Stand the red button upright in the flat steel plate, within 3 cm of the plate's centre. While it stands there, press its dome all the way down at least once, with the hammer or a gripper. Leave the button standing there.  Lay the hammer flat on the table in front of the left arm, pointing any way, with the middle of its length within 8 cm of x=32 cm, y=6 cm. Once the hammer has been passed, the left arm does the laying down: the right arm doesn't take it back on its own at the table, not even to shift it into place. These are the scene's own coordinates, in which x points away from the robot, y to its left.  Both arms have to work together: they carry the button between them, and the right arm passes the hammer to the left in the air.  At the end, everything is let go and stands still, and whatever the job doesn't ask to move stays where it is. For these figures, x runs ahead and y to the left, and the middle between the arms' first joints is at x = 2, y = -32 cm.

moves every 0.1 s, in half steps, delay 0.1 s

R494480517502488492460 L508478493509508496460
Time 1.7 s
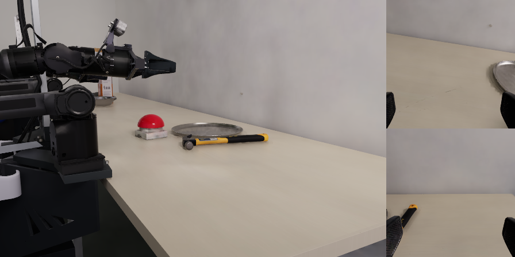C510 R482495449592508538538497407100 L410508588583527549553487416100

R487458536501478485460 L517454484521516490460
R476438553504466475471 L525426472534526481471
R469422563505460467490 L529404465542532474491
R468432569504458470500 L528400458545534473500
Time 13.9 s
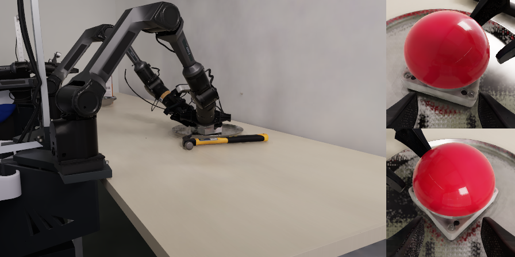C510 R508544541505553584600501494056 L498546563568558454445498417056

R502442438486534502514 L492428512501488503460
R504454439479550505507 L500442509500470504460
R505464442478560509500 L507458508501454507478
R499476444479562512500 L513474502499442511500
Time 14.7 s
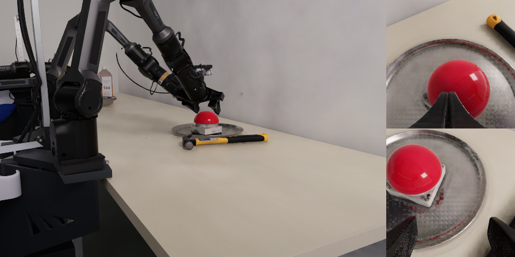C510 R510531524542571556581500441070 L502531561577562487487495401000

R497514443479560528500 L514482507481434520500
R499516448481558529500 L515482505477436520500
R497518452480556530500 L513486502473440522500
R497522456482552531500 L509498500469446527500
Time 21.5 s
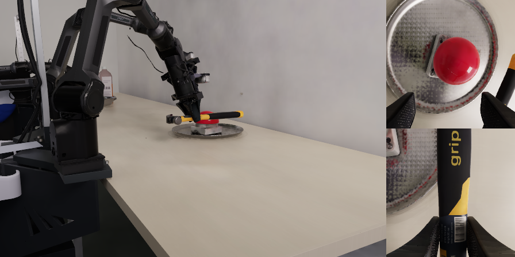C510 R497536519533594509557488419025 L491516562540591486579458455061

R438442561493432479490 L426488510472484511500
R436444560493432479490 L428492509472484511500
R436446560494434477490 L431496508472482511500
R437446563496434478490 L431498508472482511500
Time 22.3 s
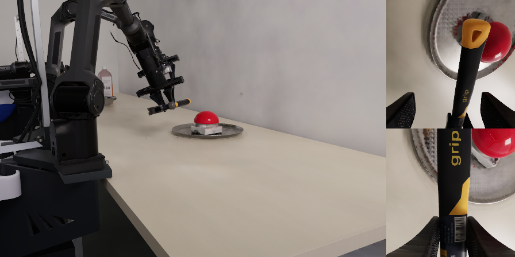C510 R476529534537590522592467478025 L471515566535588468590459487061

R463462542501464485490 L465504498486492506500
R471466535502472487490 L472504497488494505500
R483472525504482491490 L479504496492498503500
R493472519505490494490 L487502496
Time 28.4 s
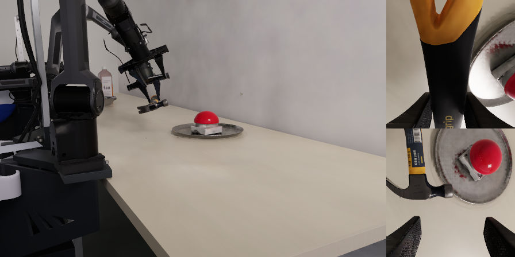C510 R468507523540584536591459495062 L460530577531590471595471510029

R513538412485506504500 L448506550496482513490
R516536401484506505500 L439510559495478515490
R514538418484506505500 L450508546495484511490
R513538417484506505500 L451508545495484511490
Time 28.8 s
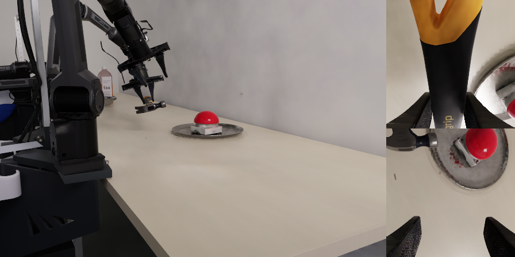C510 R470506513540584536591459495062 L453532587529592473595476520029

R511538411486506506500 L446510549494482513490
R512538401486506506500 L440514557493478514490
R509538420486506506500 L452512543494482513490
R503542445486506506500 L450514542491482513490
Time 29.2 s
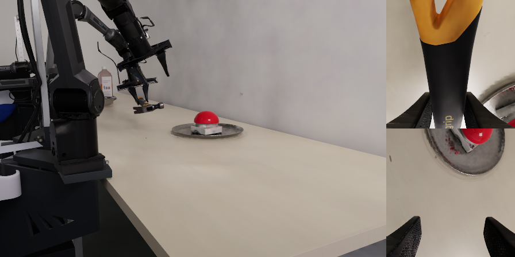C510 R471505503540584537591459495062 L446533596528593475593481531029

R500542464486506506500 L446520545490480515490
R499542470486506506500 L438526552487478516490
R500542473486506506500 L449522539491482513490
R500542473484506505500 L449522539489482513490
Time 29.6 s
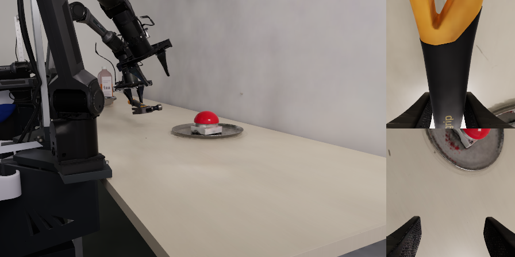C510 R471505502540584537591459495062 L438536605525594476590487542029

R500542473484506505500 L447524543488480514490
R501536476486506506500 L441528551486478515490
R500528482488506505500 L455520540489484513490
R499518488492504503500 L458524539490486511490
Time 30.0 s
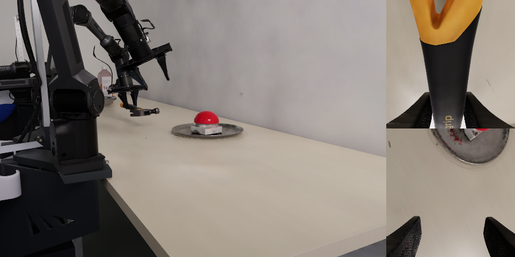C510 R471509499539586532592460495062 L431541613522594475585494552029

R501508494 L457528537488486510490
R501504498 L458532535488484510490
L466520523490490506490
L479524510493496505490
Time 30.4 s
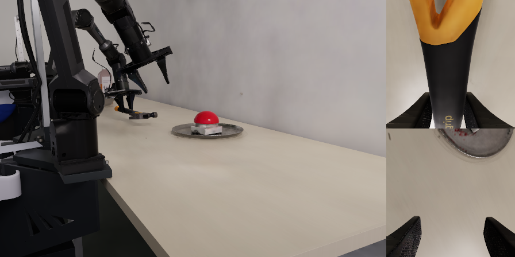C510 R471510498539587530592460496062 L425546619521594473581499559029

L489528504495498502490
L493532501
L492530503
L492522498
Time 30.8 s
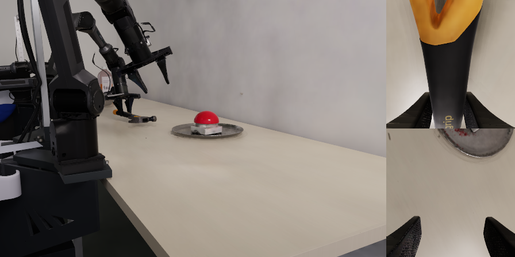C510 R471510498539587530592461495062 L425550621520594474580500560029

L491518491495500502490
L492518489495500502490
L492520489495500502490
L492522489493500501490
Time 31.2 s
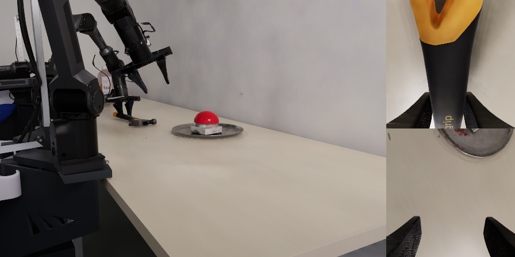C510 R471510498539587530592461495062 L424553621520595474580499560029

L495522488493500501490
L493516487495500502490
L492514489
L492514489495500502490
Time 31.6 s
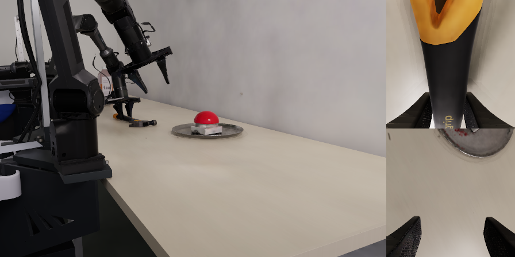C510 R471510498539587530592461495062 L424553621521594473580499560029

L490514488495500502490
L490514488495500502490
L493514487495500502490
L492512489495500502490
L492512489
L492512489496500504490
L496506494497500501531
L499500502500498500531
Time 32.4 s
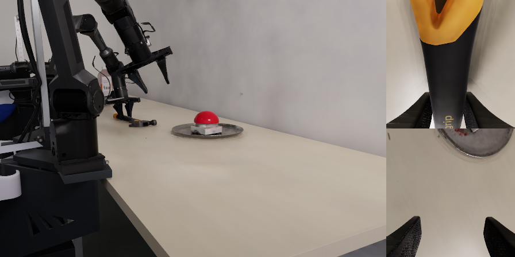C510 R471510498539587530592461495062 L424553621521594473580499560035

L498492504500500500525
L496480507500500500505
L493454510
L490428515
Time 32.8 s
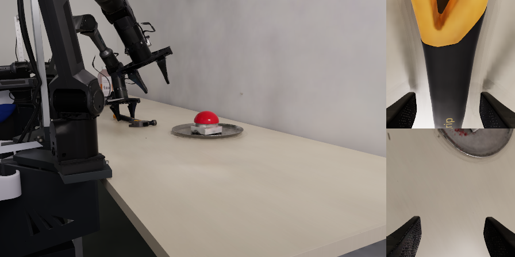C510 R471510498539587530592461495062 L424553621522594473579500561059

L488394519
L485376517
L486408511
L488448505
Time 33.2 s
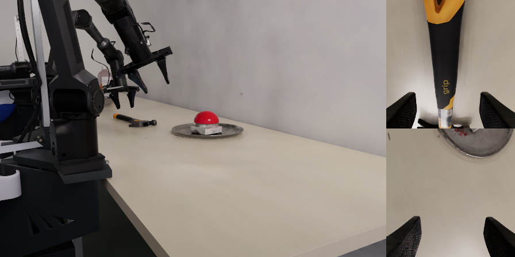C510 R471510498539587530592461495062 L424537624523594473579498561059

L490478502
L491486504
L493486505
L493486505
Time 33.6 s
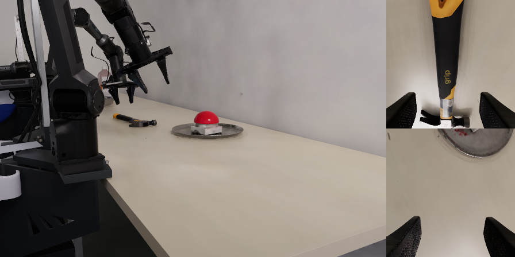C510 R471510498539587530592461495062 L423536623522594472579499561059

L496488504
L498492504
L499496502
hold
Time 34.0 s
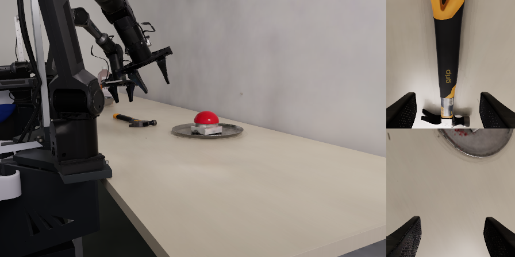C510 R471510498539587530592461495062 L423535624521594473579499561059

hold
hold
hold
hold
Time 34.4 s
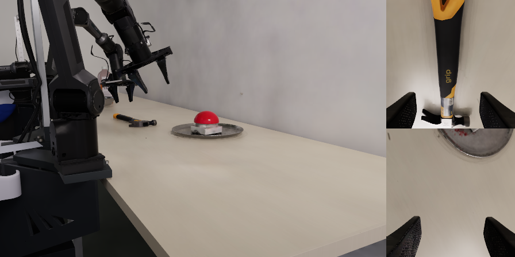C510 R471510498539587530592461495062 L423534624521594473579499561059

hold
hold
hold
hold
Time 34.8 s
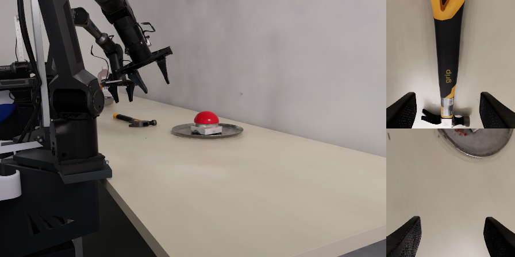C510 R471510498539587530592461495062 L423534624521594473579499561059

hold
hold
hold
hold
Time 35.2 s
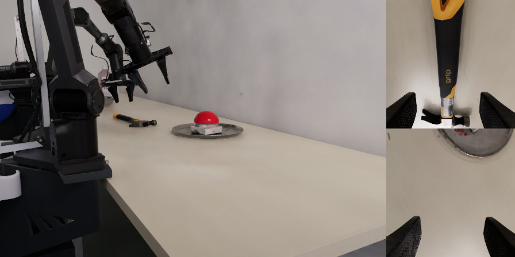C510 R471510498539587530592461495062 L423534624521594473579499561059

done
